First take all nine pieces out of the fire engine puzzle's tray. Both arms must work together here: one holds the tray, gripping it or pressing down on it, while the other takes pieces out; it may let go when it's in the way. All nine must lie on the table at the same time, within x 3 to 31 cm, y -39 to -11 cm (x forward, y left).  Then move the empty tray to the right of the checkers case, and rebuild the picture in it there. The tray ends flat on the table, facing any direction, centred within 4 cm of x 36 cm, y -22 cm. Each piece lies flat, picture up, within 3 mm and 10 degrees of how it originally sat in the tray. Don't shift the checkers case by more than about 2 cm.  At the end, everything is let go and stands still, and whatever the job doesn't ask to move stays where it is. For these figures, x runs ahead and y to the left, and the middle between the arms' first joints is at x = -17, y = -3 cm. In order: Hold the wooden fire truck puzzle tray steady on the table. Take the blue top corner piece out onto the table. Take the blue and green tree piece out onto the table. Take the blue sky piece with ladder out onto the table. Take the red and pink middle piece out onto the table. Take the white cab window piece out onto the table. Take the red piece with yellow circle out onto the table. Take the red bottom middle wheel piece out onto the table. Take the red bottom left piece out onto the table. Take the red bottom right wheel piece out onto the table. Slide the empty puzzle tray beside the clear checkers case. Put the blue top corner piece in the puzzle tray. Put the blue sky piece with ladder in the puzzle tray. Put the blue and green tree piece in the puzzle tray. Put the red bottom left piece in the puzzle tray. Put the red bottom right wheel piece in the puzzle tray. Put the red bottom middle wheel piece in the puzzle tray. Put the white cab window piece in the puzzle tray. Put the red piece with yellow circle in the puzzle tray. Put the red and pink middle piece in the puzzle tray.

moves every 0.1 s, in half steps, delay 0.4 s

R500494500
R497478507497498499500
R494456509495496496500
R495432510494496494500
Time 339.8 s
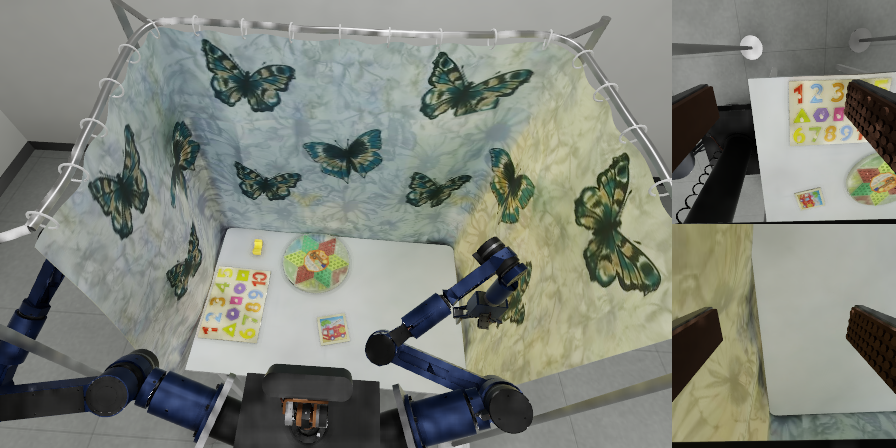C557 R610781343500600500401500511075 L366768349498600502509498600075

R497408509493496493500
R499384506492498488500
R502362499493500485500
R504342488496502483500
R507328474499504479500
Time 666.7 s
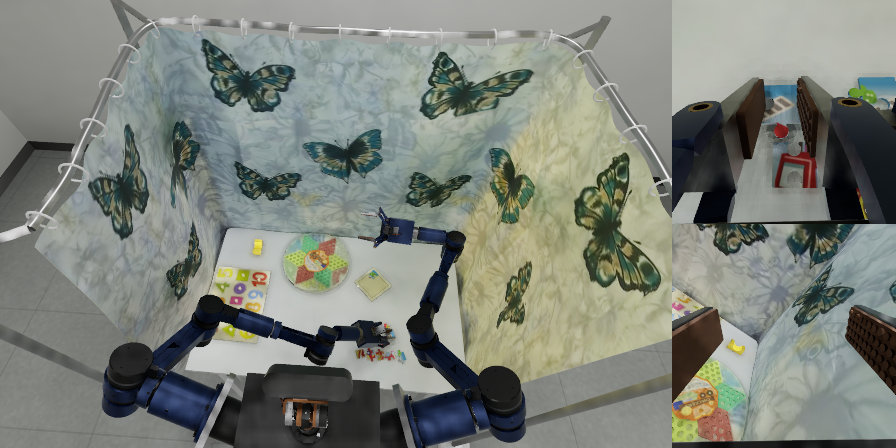C557 R525769426401502517511434574075 L561845356569569522530500405021

L500498529500494500500
L500498529500494500500
L498498530500494500500
L498498530500494500500
L500498529500494500500
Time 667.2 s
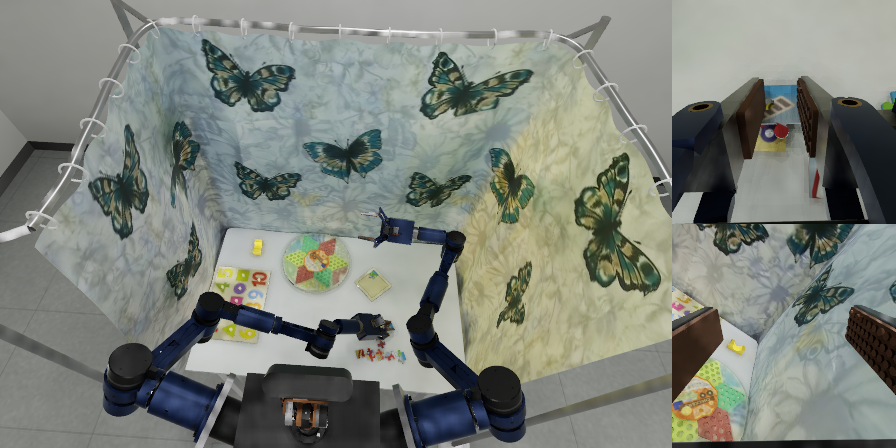C557 R525769426401502517511434574075 L560844364568569525535500406021

L498498527500494500500
L499500524
L499500524500496500500
L498500527500494500500
L498500527500494500500
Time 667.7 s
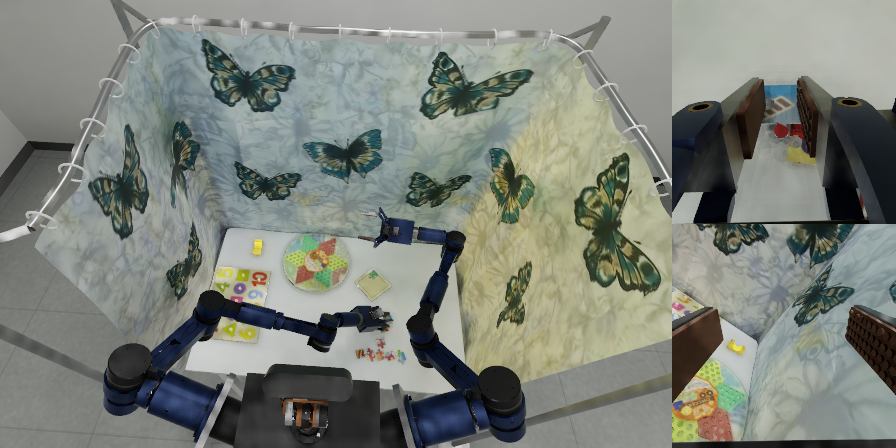C557 R525769426401502517511434574075 L559843372566569529540500408021

L498500527500494500500
L500498529500494500500
L500498529500494500500
L498500530503494501500
L498500523500494500500
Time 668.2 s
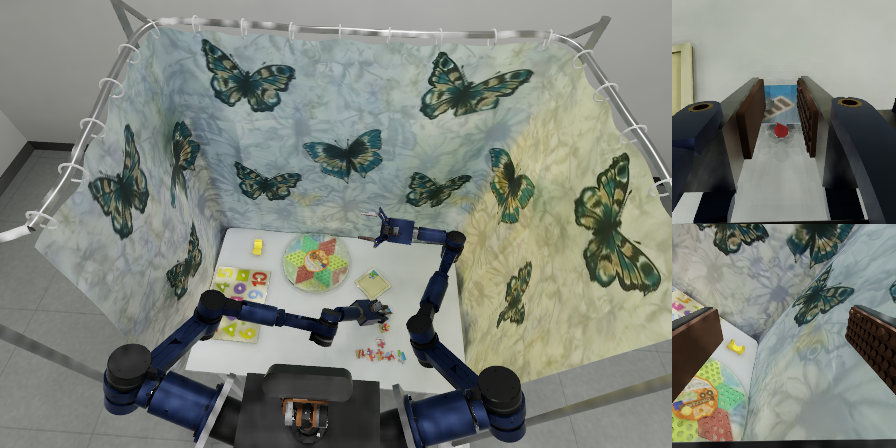C557 R525769426401502517511434574075 L559844379564569532545500411021

L500500522
L498500527500496500500
L498500530500494500500
L500500529500494500500
L500500529502494499500
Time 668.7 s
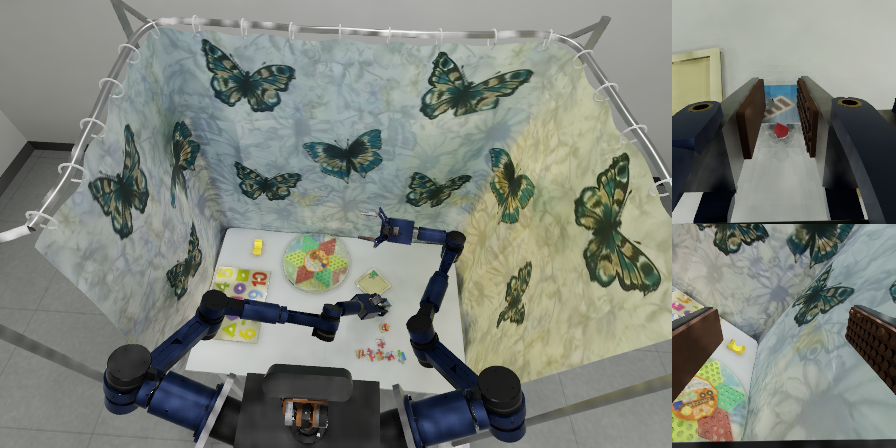C557 R525769426401502517511434574075 L558843386563569536549500413021

L498500527500494500500
L498500527500494500500
L501500523500494500500
L500502522
L500500522500496500500
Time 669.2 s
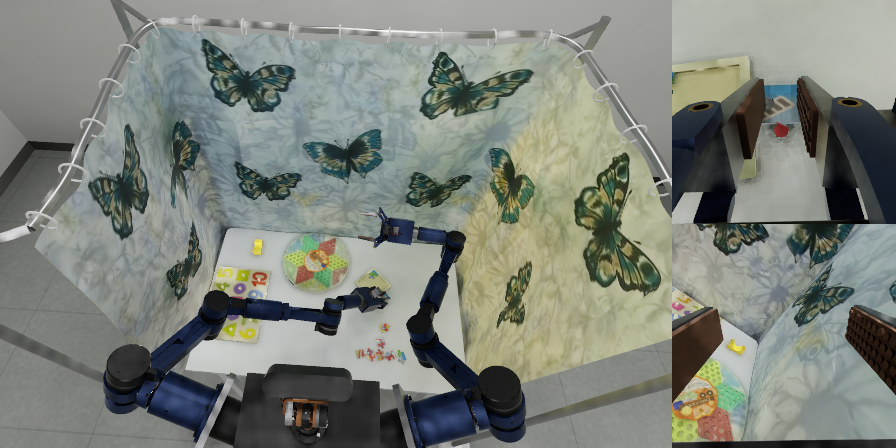C557 R525769426401502517511434574075 L558844394561569539554500416021

L499500520
L499502517500496500500
L499502517
L500500514500496500500
L500500514
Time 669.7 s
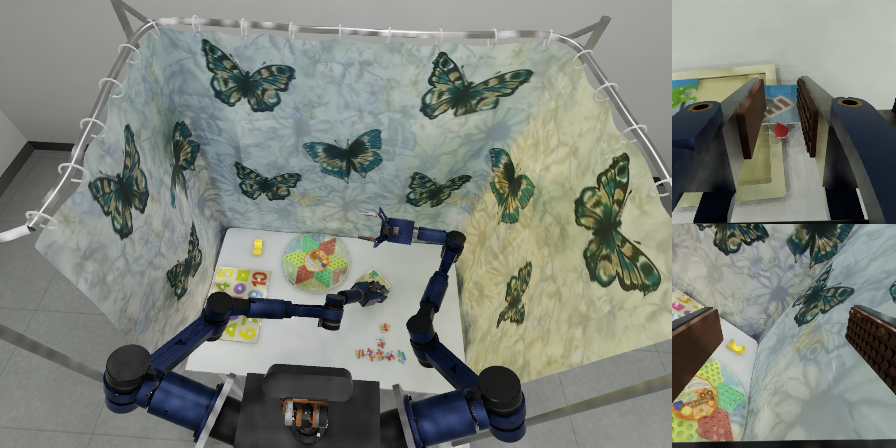C557 R525769426401502517511434574075 L558844400559569541558500418021

L500502512
L499502510500498500500
L499500510
L501500509500498500500
L500500507
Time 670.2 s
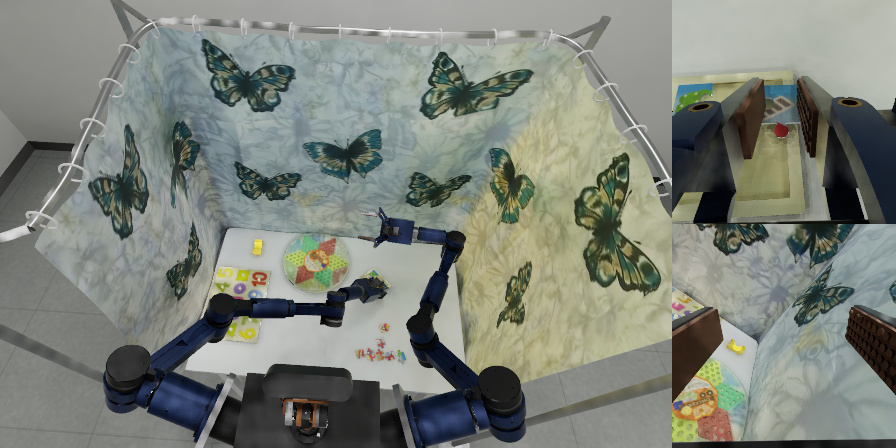C557 R525769426401502517511434574075 L557844404558569543560500420021

L502500506
L500500507500498500500
L499500506
L500500504
L500502504
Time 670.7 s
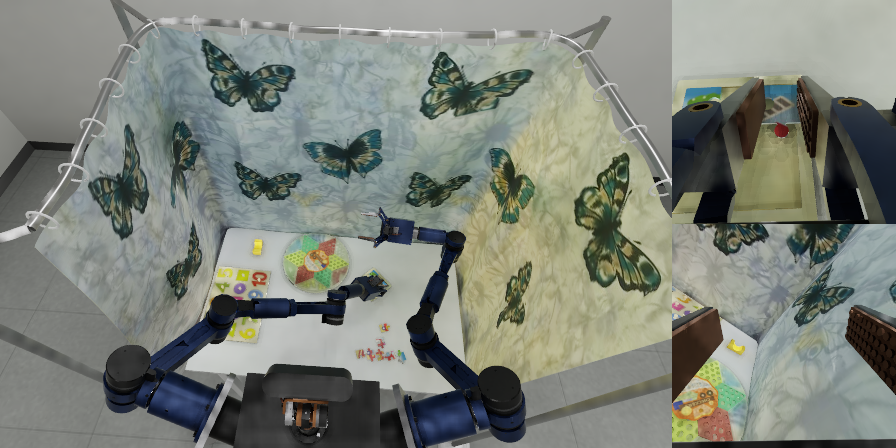C557 R525769426401502517511434574075 L557844406557569544561500421021

L500500504500498500500
L500500504
hold
L500500504
L499502503
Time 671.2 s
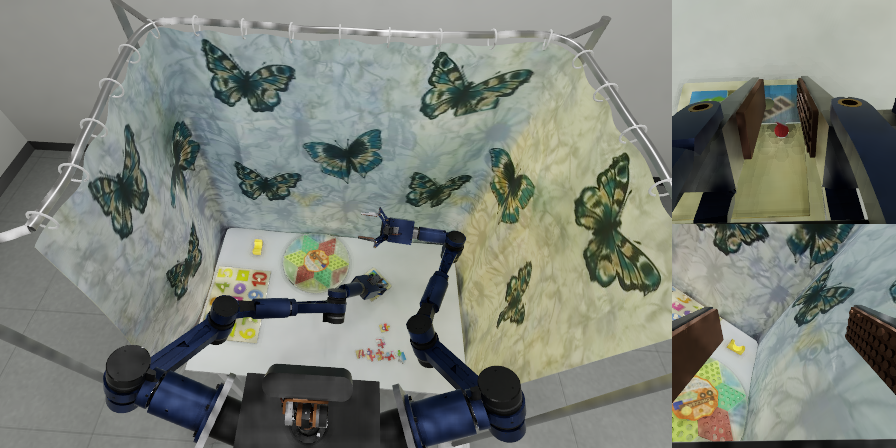C557 R525769426401502517511434574075 L557845408556569545562500422021

L500504500
L500506500
L500506500
hold
hold
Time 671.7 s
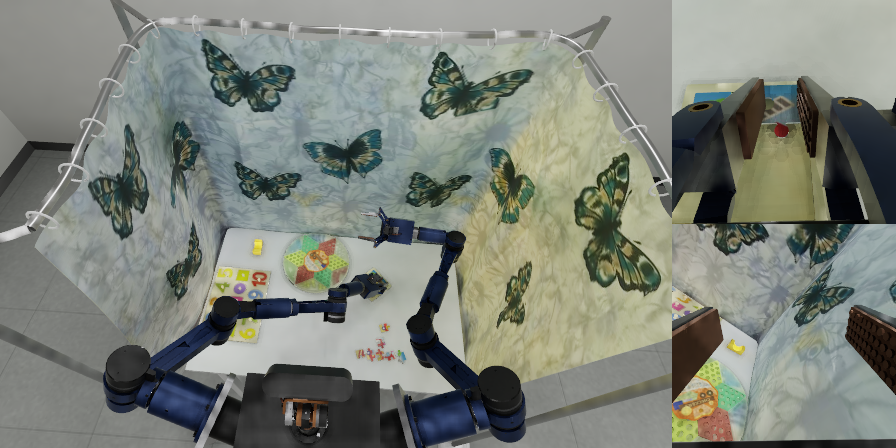C557 R525769426401502517511434574075 L557845409556569545563500422021

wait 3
L500502500
L500504500
L502504499
L502504499
L502506499500498500500
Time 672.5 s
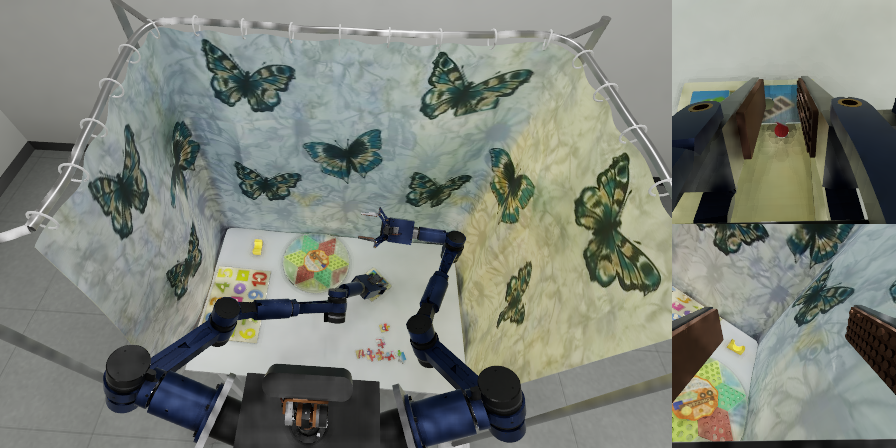C557 R525769426401502517511434574075 L557846409556569545563500422021

L500506500
L501504497
hold
hold
hold
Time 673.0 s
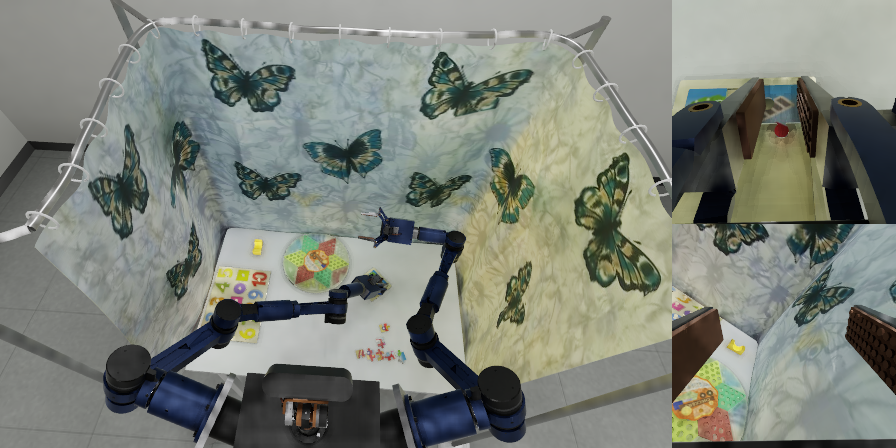C557 R525769426401502517511434574075 L557847409556569545563500423021

hold
hold
L500502500500500500518
L500502500500500500518
L502500499500500500513
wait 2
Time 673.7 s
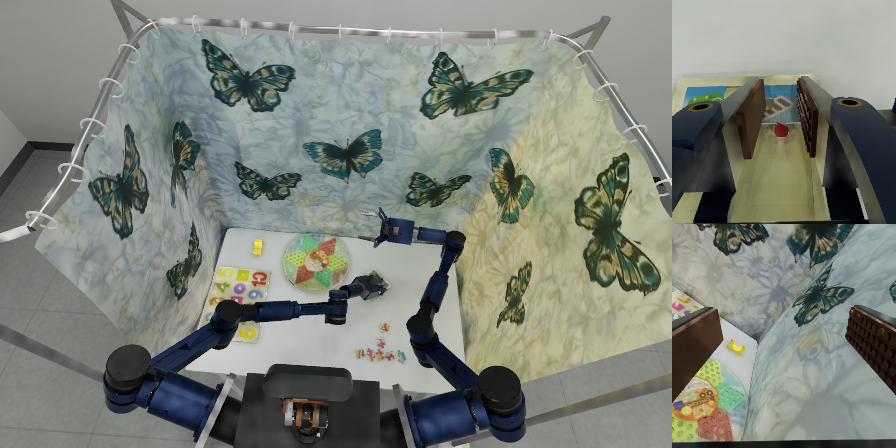C557 R525769426401502517511434574075 L557847409556569546563500423023

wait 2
L500498500
L500496500
L507498493499500498500
L516500485495500496500
L522500479494500494500
L515500486
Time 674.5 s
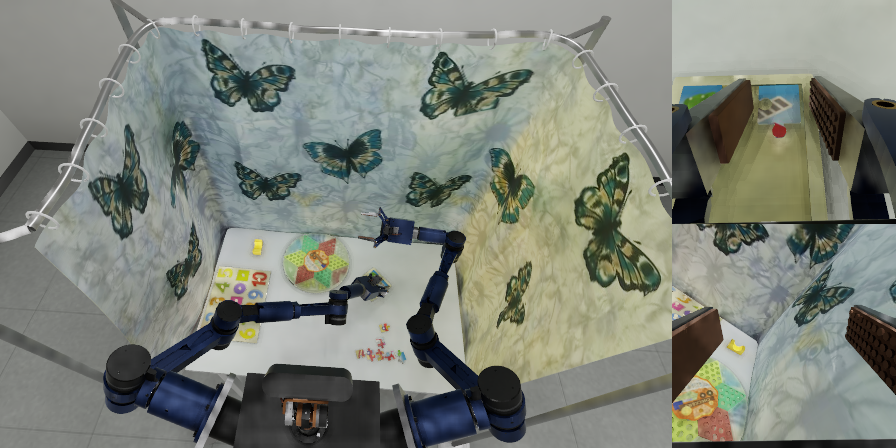C557 R525769426401502517511434574075 L558847408556569545563500423038

L504506495
L500510500
L507506500
L513502499
L511496498
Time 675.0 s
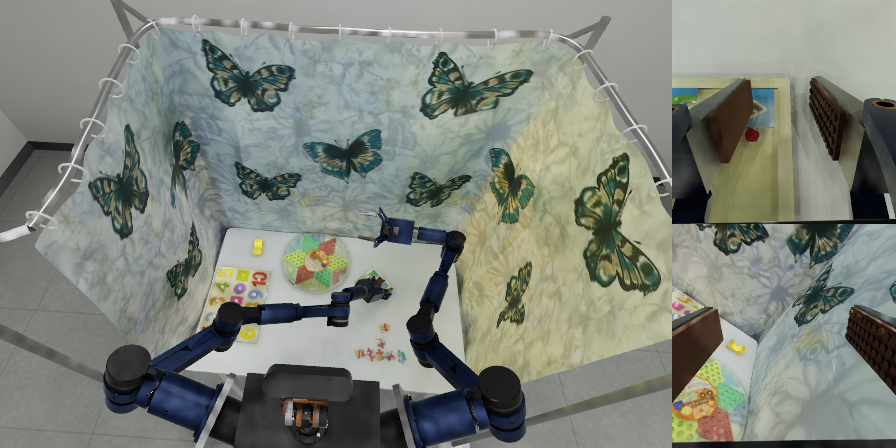C557 R525769426401502517511434574075 L561847405558569544563496423038

L505494497
L493494500
L485494503501500502500
L479494509
L483494506501500502500
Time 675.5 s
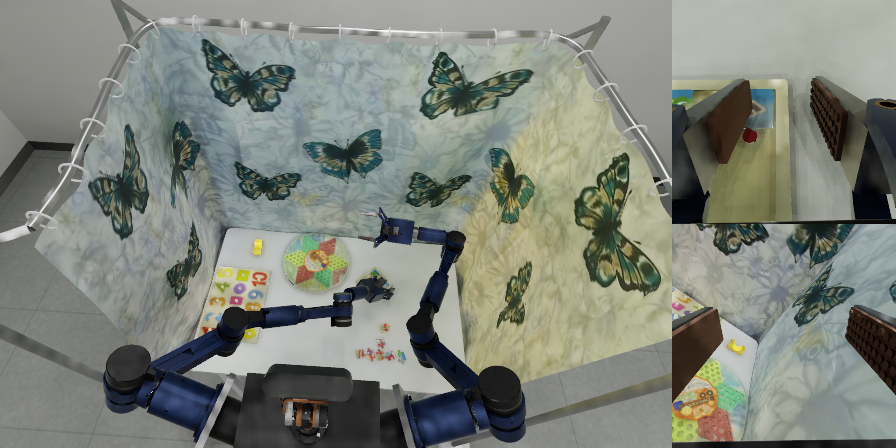C557 R525769426401502517511434574075 L563847405558569544563496422039

L484496505
L488498503503500501500
L489498505
L488498503
L489496502
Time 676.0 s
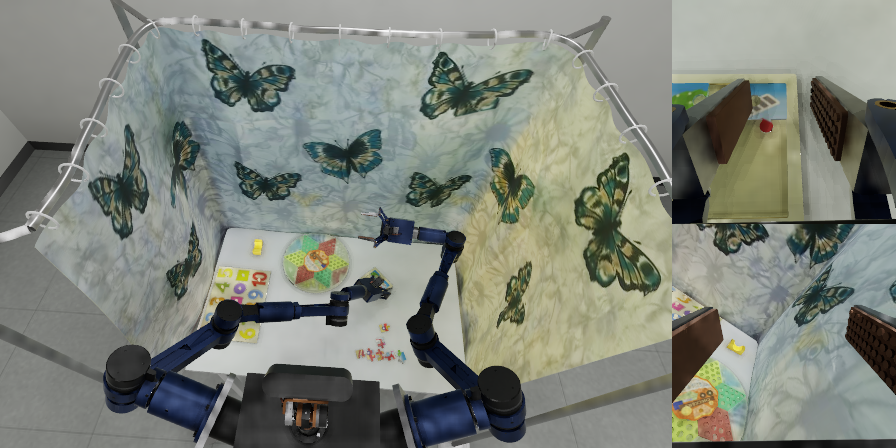C557 R525769426401502517511434574075 L560846406557569544563497423039

L491498504501500502500
L492498503
L494498502
L493498504
L495498503
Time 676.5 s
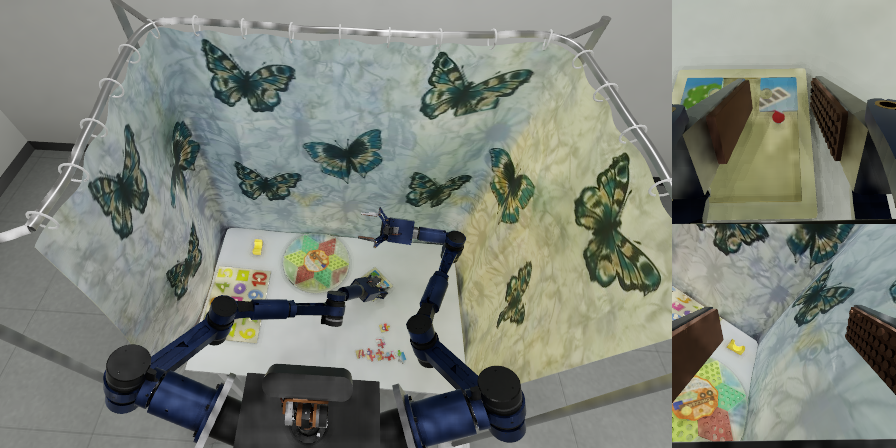C557 R525769426401502517511434574075 L557845406557569545563498423039

L494498502
L496498500
L495498503501500502500
L494500502
L496500500
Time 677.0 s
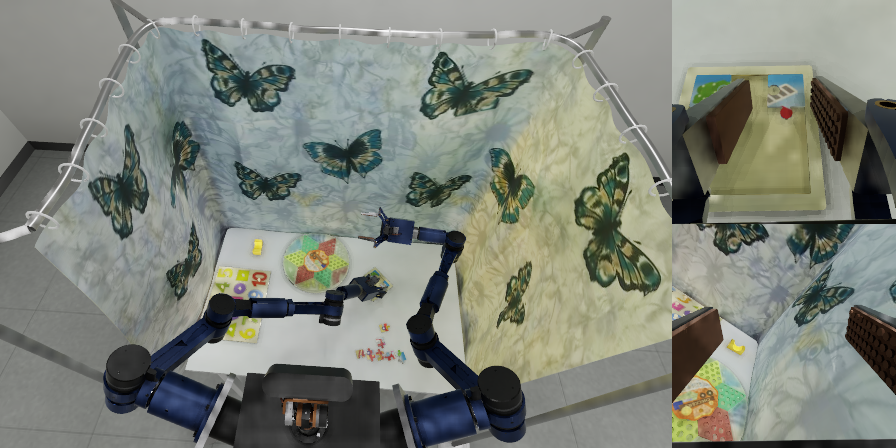C557 R525769426401502517511434574075 L555845406557569545563498422039

L496498500
L495498503
L495498503
L496498500
L496498500
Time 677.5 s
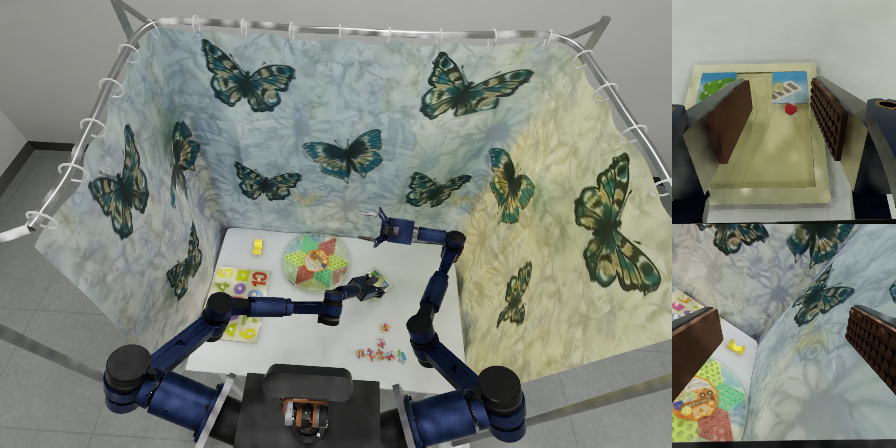C557 R525769426401502517511434574075 L554845407556569545563499422039

hold
hold
hold
hold
L513502458501508502500
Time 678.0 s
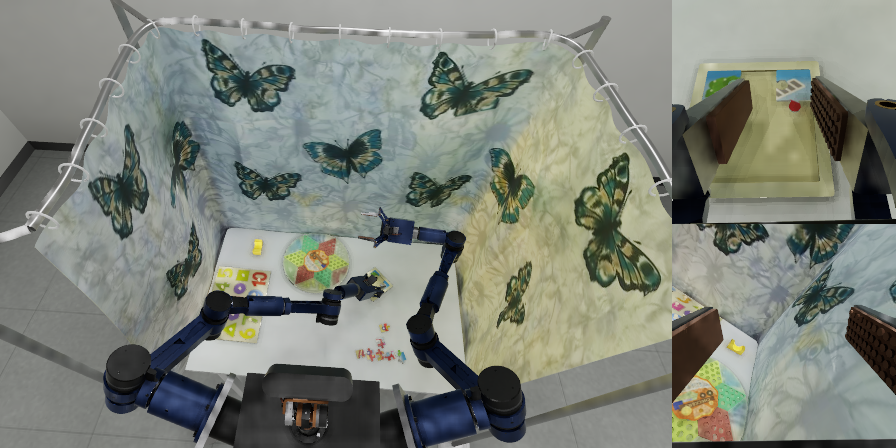C557 R525769426401502517511434574075 L553844407556569545563499422039

L540500362501524502500
L552490293500536500500
L538484326499530498500
L513490425499512498500
L501498487
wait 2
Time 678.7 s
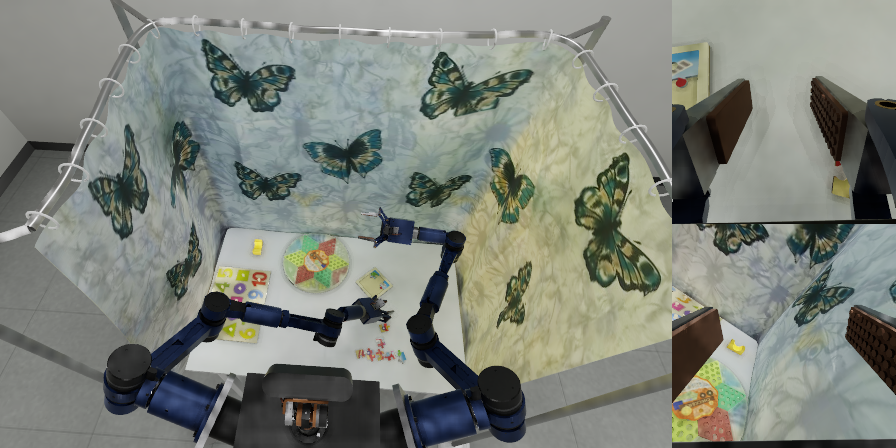C557 R525769426401502517511434574075 L561843378563569535548500412039

hold
L517516427501512502500
L550530294501536502500
L557520261499540498500
L529506372496520498500
L506502472
hold
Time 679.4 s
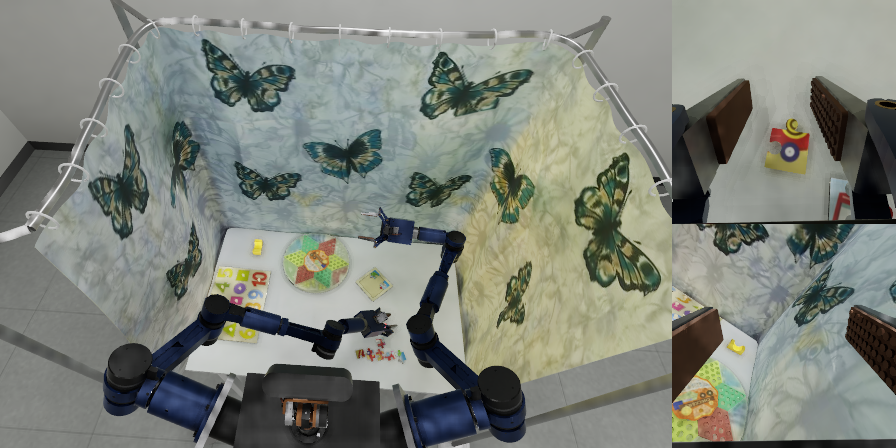C557 R525769426401502517511434574075 L564845361566570529539501408039

hold
hold
L500502500
L500504500
L500506500
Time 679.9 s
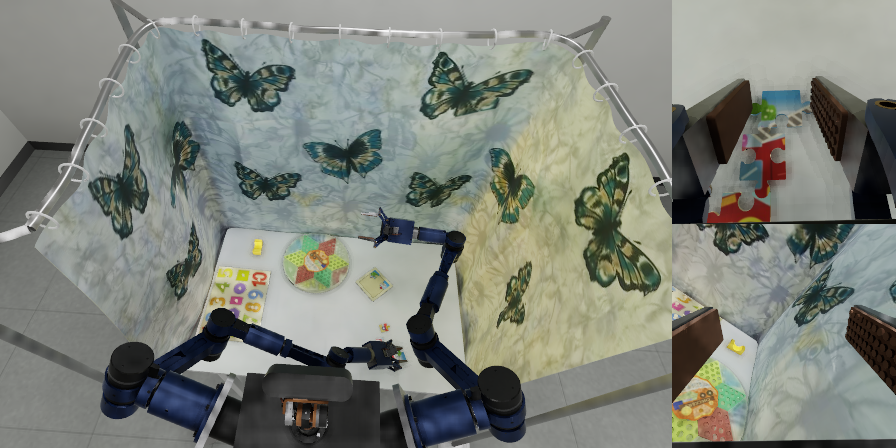C557 R525769426401502517511434574075 L570846337570569519526500403039

L499504498
L501504497
L500504500
hold
L500502500500500500495
L500500500500500500495
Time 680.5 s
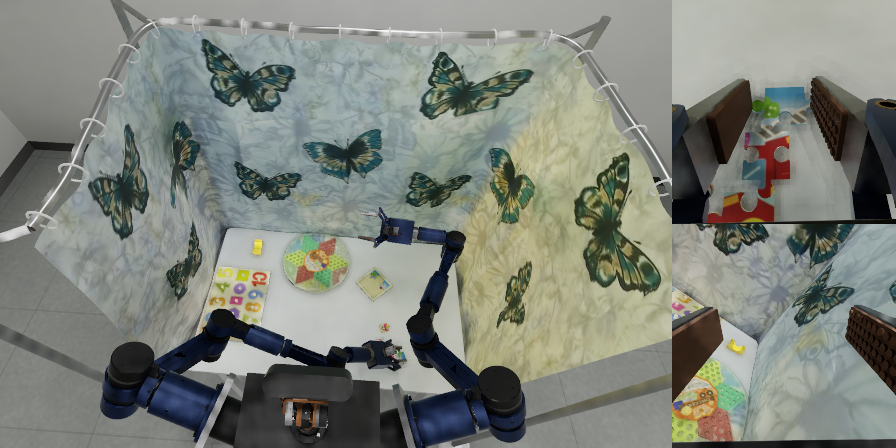C557 R525769426401502517511434574075 L569847338569569519526500404039

L500500500500500500495
L500500500500500500495
L500500500500500500495
L500500500500500500495
L500500500500500500495
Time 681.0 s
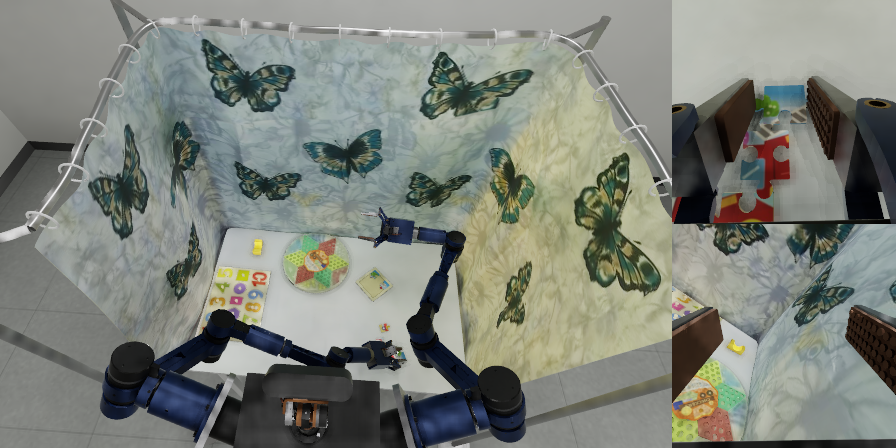C557 R525769426401502517511434574075 L569848338569569519527500404034

L500500500500500500495
hold
hold
hold
hold
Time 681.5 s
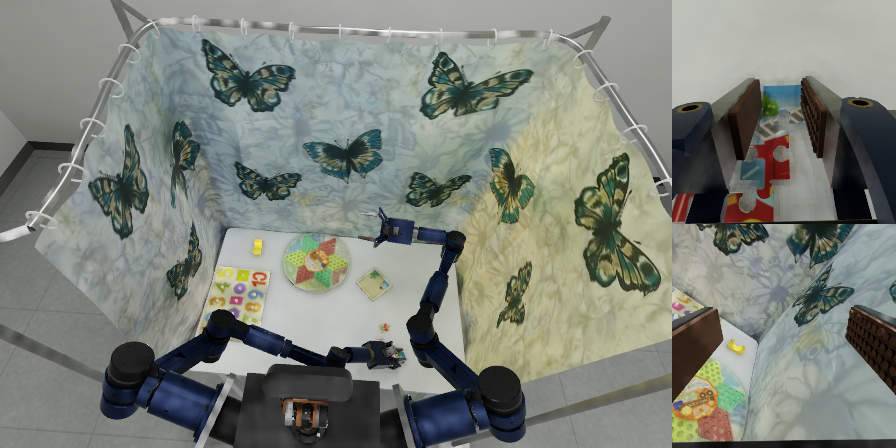C557 R525769426401502517511434574075 L569848338569569519527500404025

L500502500
L500504500
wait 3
L500502500500500500495
L500502500500500500495
L499500498500500500495
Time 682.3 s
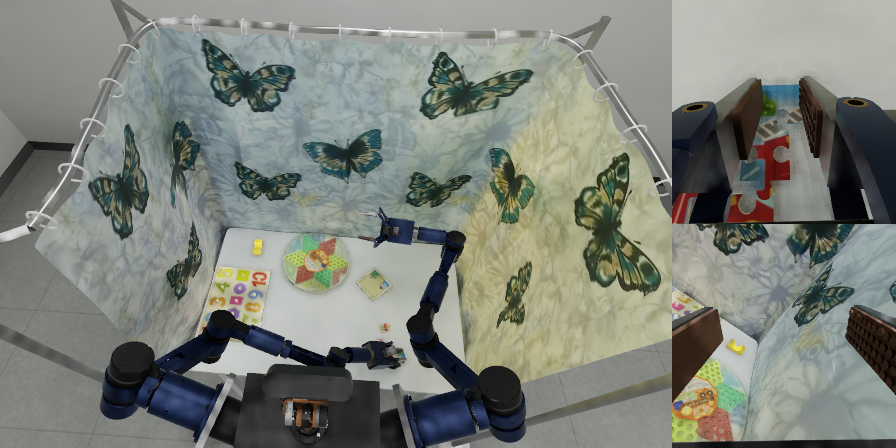C557 R525769426401502517511434574075 L569848338569569519526500404024

L500500500500500500495
L500500500500500500495
L500500500500500500495
L500500500500500500508
hold
hold
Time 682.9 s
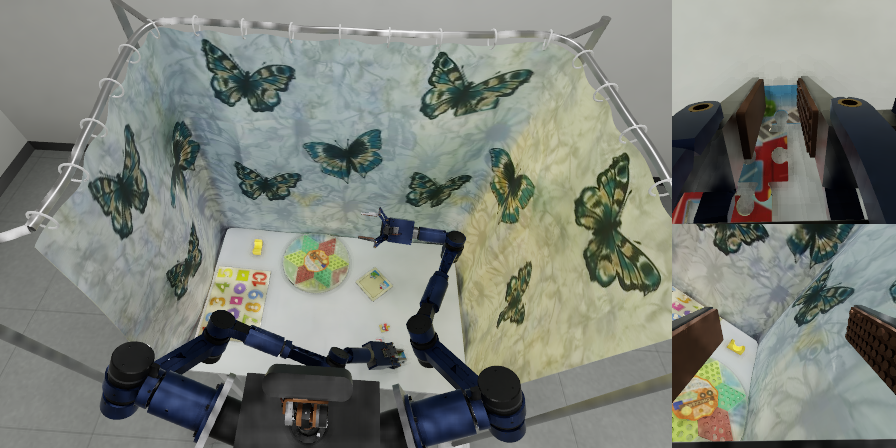C557 R525769426401502517511434574075 L570848338570569519526500403021

hold
L500494500
L500488500
L498488511500498500500
L496492524500496500500
L495492529500496500500
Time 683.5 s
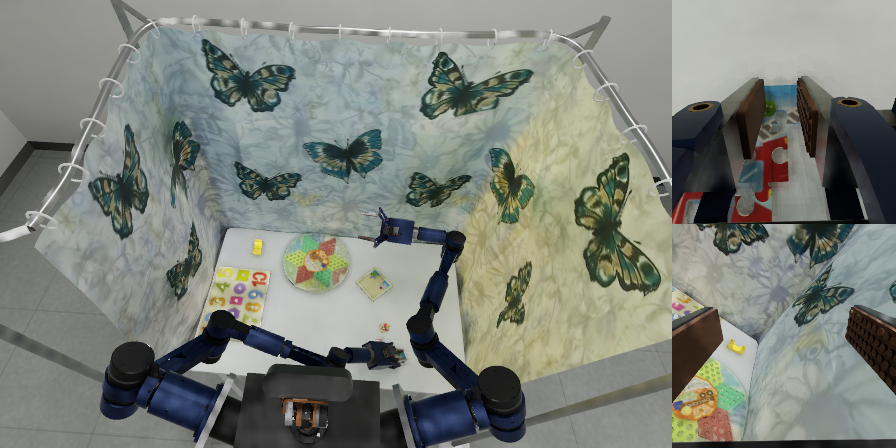C557 R525769426401502517511434574075 L570848338570569519526500403021

L494492528500496500500
L494494528500496500500
L494494528500496500500
L495492529503496501500
L496494524503496501500
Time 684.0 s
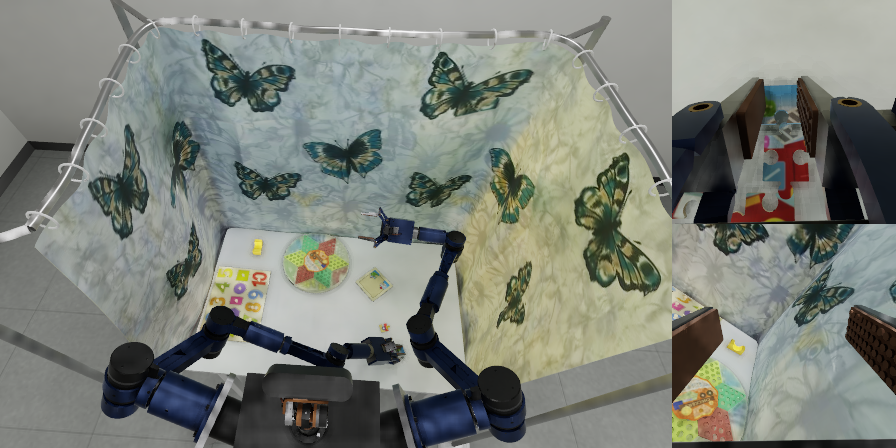C557 R525769426401502517511434574075 L569846342569569521528500404021

L495498522
L494498528500496500500
L493498530
L495498529500496500500
L495498529500494500500
